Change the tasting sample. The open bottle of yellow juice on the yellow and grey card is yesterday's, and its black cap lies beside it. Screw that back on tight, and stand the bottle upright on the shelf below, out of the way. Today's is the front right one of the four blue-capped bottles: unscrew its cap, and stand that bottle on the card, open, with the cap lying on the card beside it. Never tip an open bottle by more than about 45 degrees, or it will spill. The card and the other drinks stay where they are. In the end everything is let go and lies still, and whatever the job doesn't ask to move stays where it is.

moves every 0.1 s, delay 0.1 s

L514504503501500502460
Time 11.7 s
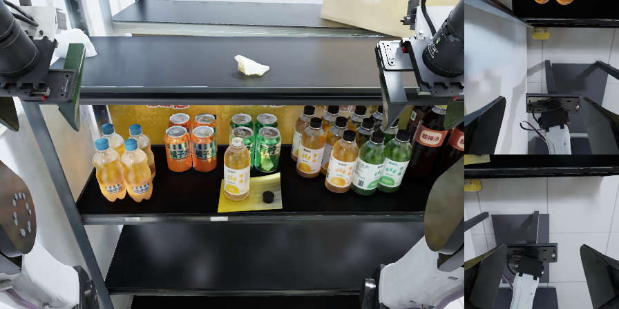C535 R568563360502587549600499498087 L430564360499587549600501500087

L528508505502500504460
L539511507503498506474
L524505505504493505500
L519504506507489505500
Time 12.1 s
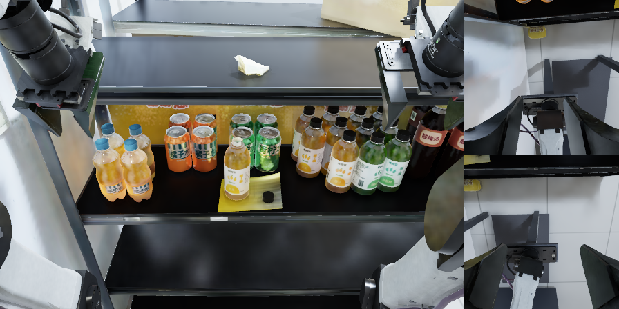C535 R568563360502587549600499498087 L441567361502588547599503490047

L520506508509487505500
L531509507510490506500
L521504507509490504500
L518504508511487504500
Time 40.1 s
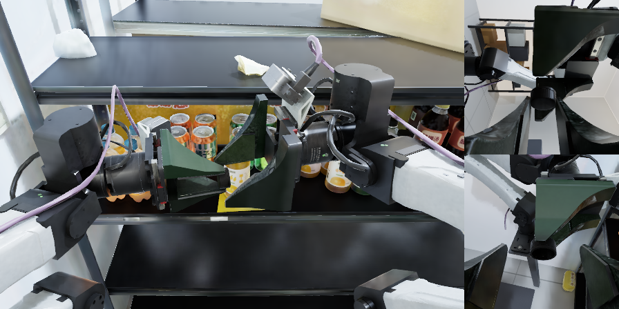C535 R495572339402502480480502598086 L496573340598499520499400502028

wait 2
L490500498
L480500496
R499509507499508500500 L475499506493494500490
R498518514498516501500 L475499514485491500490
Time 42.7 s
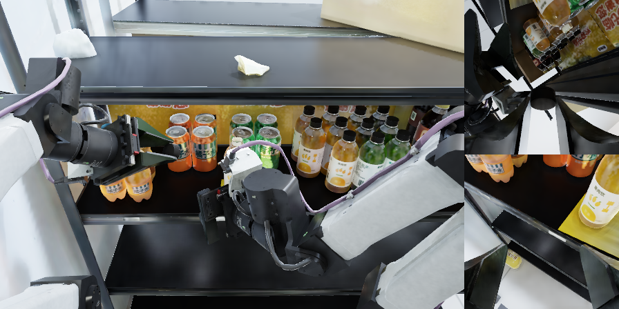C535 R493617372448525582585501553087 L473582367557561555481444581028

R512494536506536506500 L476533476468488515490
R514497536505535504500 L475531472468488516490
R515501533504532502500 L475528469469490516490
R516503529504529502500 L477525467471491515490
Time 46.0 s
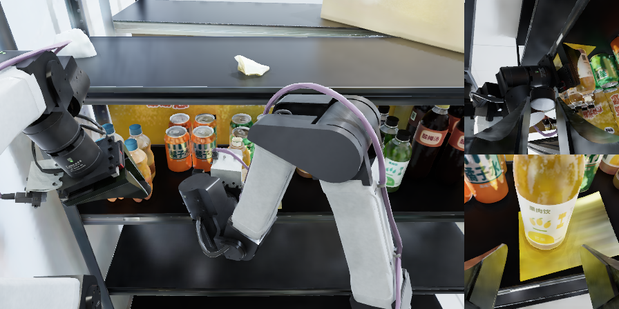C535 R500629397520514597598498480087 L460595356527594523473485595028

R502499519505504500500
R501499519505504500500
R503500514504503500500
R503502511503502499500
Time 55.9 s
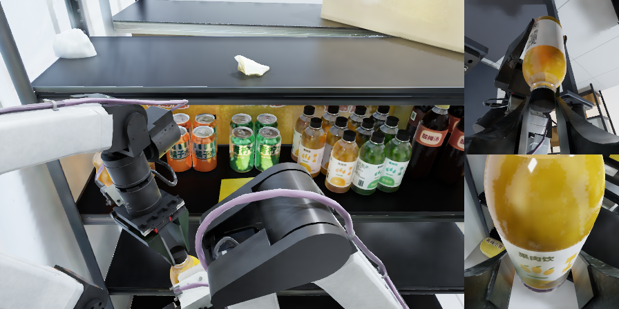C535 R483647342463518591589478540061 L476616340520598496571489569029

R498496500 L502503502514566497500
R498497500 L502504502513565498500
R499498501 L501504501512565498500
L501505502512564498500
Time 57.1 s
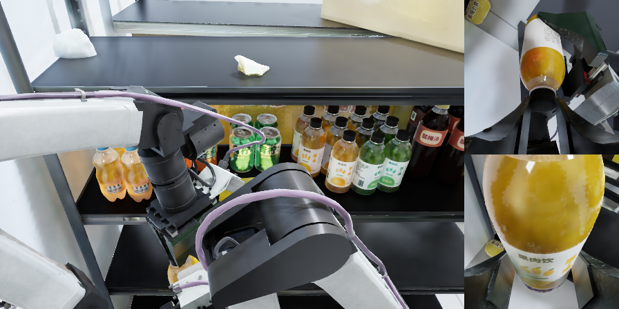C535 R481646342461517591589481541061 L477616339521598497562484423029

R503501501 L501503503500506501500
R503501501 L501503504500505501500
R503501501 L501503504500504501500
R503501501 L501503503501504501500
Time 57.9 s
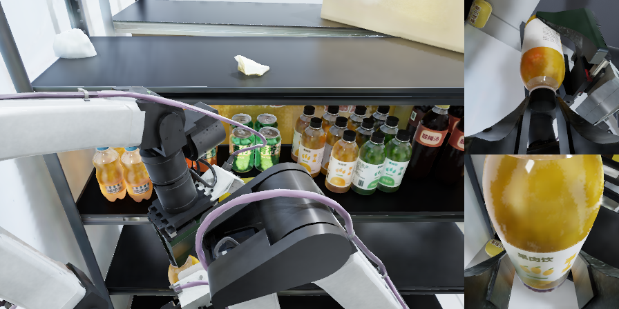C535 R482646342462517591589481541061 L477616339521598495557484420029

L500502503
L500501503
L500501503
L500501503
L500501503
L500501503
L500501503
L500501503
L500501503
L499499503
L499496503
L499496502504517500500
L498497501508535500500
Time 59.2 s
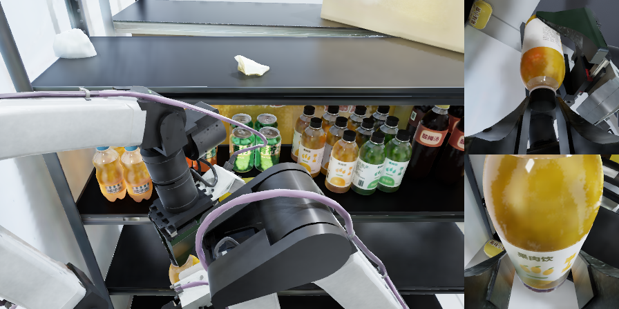C535 R482646342462516591589481540061 L478616340521598495555484418029

L498498501511549500500
R498502499 L497498501512556499500
R497502498 L496498500513558499500
R497502498 L495499500513559498500
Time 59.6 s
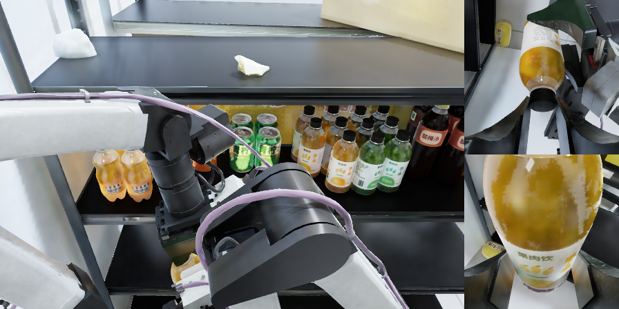C535 R483646343464515592590481539061 L479615340521598495514492401029

R496503497 L493500500513560499500
R497503497 L493501499513561499500
R497504497499498498490 L493501499510544501500
R497504497499498498490 L493501500506527501500
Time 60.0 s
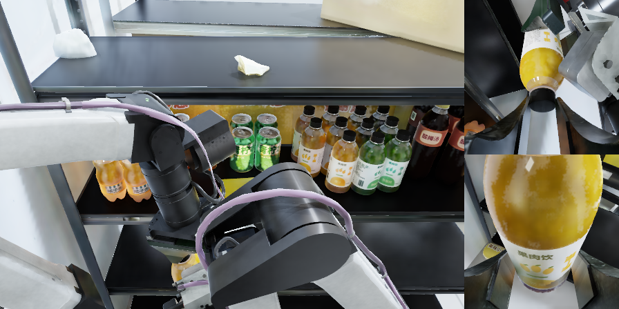C535 R483645343464515592591482538061 L479615339522597496459506409029

R497504497499498498490 L493501500503514502500
R498504498499498498490 L494501500502508502500
R498504498499498498490 L494501499501505502500
R498504499499498497490 L494501499501504501500
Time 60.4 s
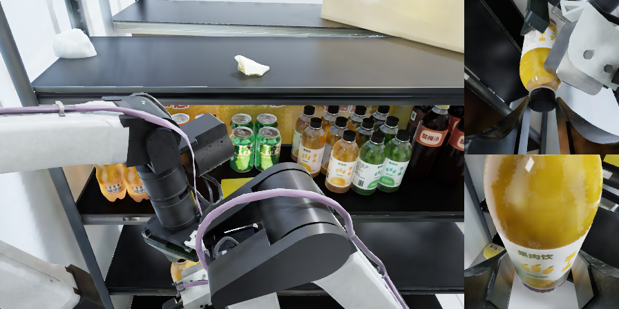C535 R483645343464515592591482538061 L479615339521598495445508417029

R498503499499498498490 L495500499
R499503499 L496500499
R500502499 L498500499
R500502499 L498499499
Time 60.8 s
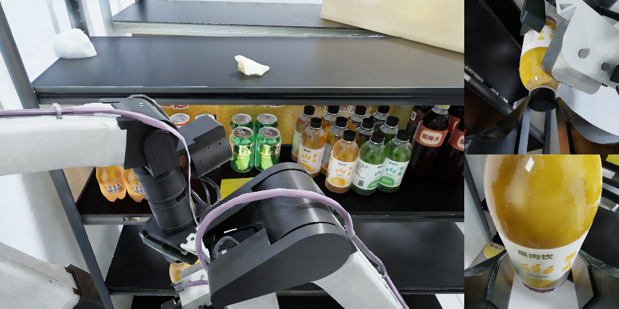C535 R482646343464515592590482539061 L478616339520598496442509419029

R501502500
R501502500
hold
R501501500
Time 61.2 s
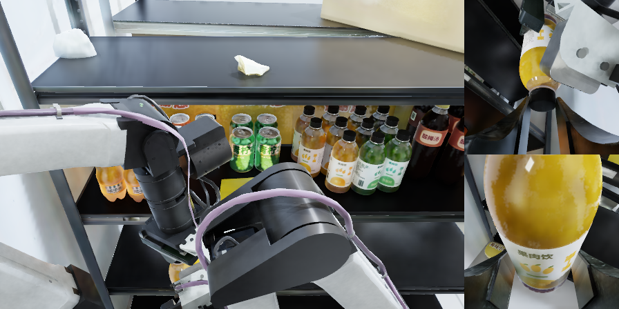C535 R482646342463516592590482539061 L478616339520598496441509420029

R502501500
R502502500
R502502500
R502502500 L500499499500498500514
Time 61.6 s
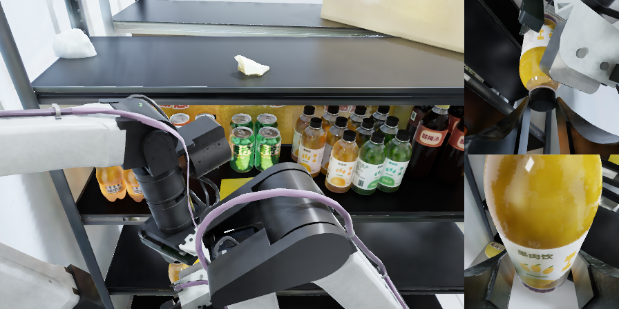C535 R482646342463516592590482539061 L477616339520598496441509420029

R502502500 L500499499500498500514
R503501500 L502499500500499500510
R502500501 L506500502
L507500503
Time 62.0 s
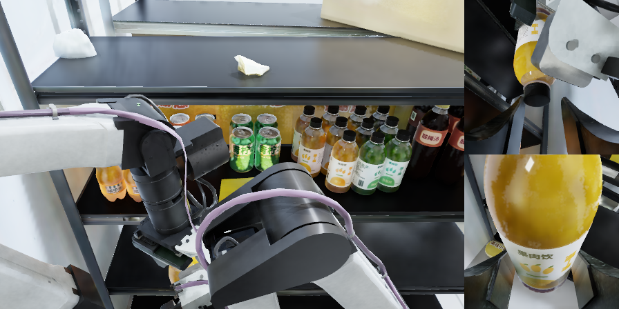C535 R482646342462516591590482540061 L475615339517598496441507419042

L507500503500499497500
L499487507
L492475511
L493475509
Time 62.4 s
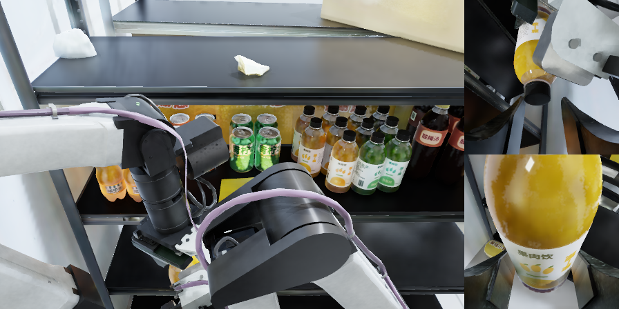C535 R482646342462517591590481540061 L475614340518598496443507418042

L481482506500503498500
L469492501498505499500
L458494502498504499500
R510510505500505500490 L471497497495491500500
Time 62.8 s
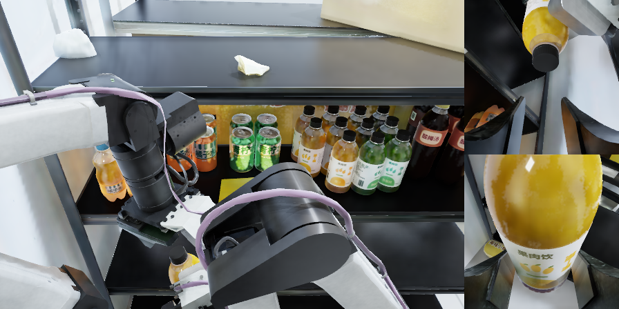C535 R482646342462517591589481540061 L468609345519598500448510415042

R520521510500509500490 L487501492490479500500
R528531515500513500490 L499503490488467500500
R524526513500511499490 L502502492490471499500
R524524515501512501490 L503499494491465499500
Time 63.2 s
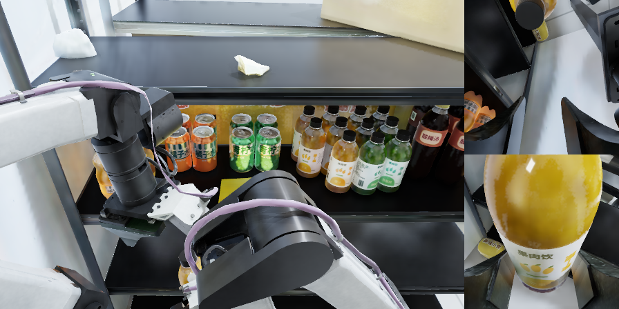C535 R487652344468518593591480535061 L462609344517598498466504406042

R524523516502513503490 L504497497491459498500
R530530520502515502490 L505496499490452498500
R526522516503512501490 L506496500493463498500
R524521517503513501490 L507496501493462497500
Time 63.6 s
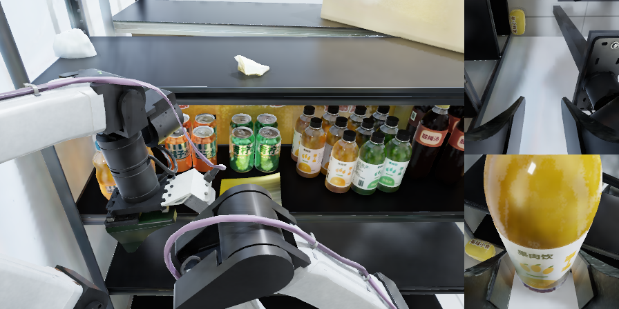C535 R494660349478519596595481525061 L460610343516599496505495400042

R523523519504514502490 L508496502493458497500
R527530524504516501490 L508496504492451498500
R527522519504512498490 L509495504495463497500
R524521520505512499490 L510496504495462497500
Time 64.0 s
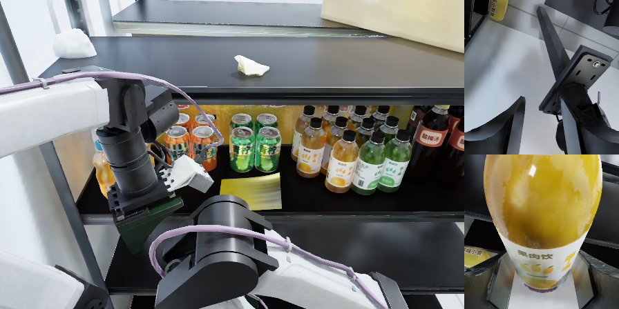C535 R499669354490519598598485513061 L460610342516599494544488411042

R518522523505513500490 L510496504494458497500
R517529529506516502490 L509496505493451498500
R515520522505513501490 L509496506495463498500
R511517523505512500490 L510495506495462498500
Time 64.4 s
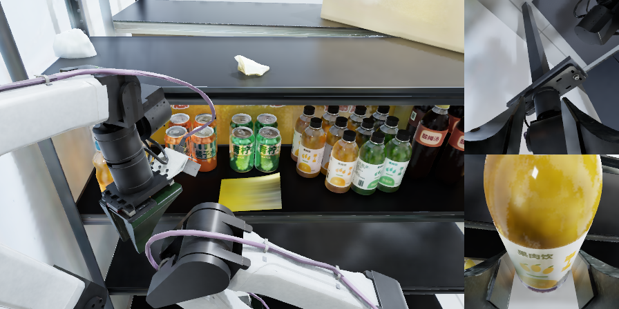C535 R503678361503519598599485500061 L460610342516599494576484437042

R507517527505512501490 L509495506495459498500
R510525533505514499490 L508496506493452498500
R512518526504512498490 L508496506495463498500
R509513526504511498490 L506502511502476500500
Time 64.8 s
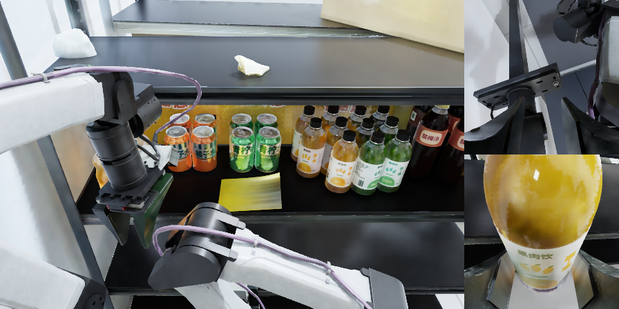C535 R504685370515517597599489487061 L460609342516599495595483474042

R504512529505511499490 L502508516508487502500
R504518536505512498490 L498513522512491505500
R508513528504510498490 L496512517511494505500
R509509528504510497490 L494512519513495505500
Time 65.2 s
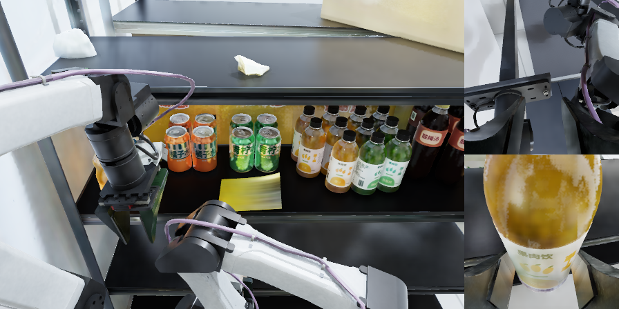C535 R503690379524515596597492477061 L460611345515599501598486489042

R506507531504510498490 L493511522515495506500
R504511538504511499490 L492513524517494507500
R506508529503509499490 L494510520513496506500
R508506529503508499490 L494508522514495506500
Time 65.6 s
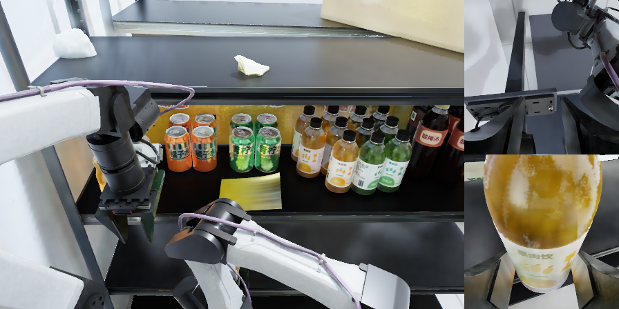C535 R503693390534511593594494467061 L458615349508599511600492494042

R507506530503508499490 L494507525516494506500
R504507539504509501490 L493509527518494507500
R505504530503507501490 L494506522515495505500
R506511524502506500490 L494505525517494505500
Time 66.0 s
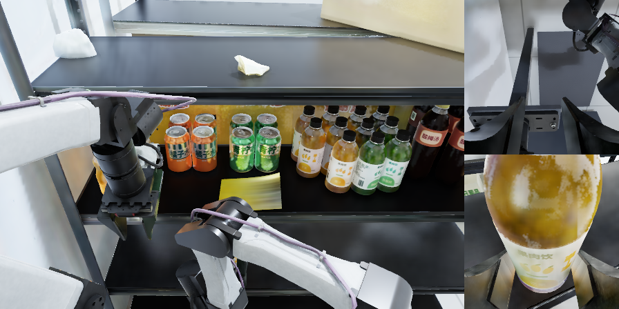C535 R503694401542509590591496458061 L456617353502597522600499498042

R505518518502504500490 L493504527519493505500
R504523516501503500490 L493504527519493505500
R505522509 L493501529520492505500
R506520506 L494499530520491504500
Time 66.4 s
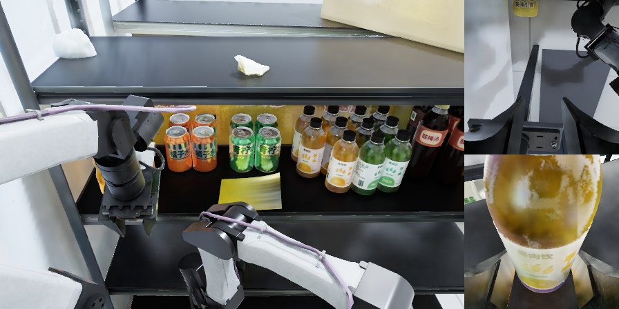C535 R504698407546507588589498454061 L455619357496595532600503503042

R503519503 L494498528520491504500
R502517501 L495497524517493503500
R502514500 L496496522516494503500
R502513500 L496496521515494502500
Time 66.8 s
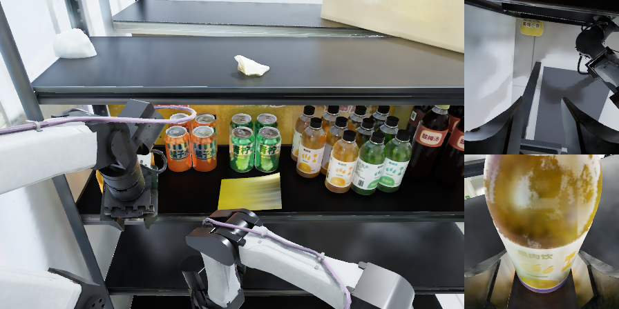C535 R505703408548507588588499452061 L453620362489589545599506512042

R502513501 L496496520515494502500
R502514500 L496495520516494502500
R503515499 L496494521516494502500
R503513499 L498494518514495501500
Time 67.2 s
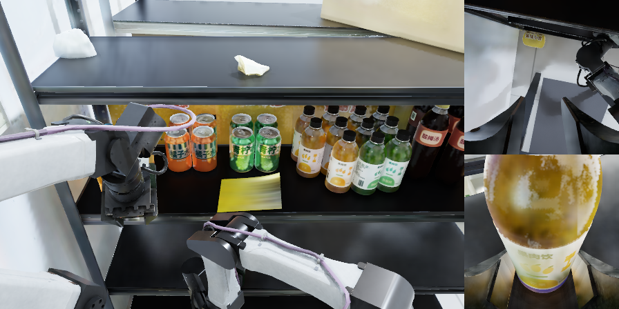C535 R504705408548506588588500452061 L451621365485584552598507518042

R503510500 L498494515511496501500
R503508500 L500494512508498500500
R502507500 L500495511507499500500
R502507500 L500495510506499500500
